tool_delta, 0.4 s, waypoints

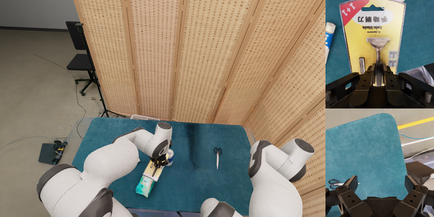R 567 850 319, 0 100 0, -30 0 -95, 85. L 1 943 416, -9 98 -19, 91 1 -41, 12. Camera 1154, 3 73 69, 100 -4 0

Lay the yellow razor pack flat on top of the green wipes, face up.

R500500500500500500499 L451449515498500496501
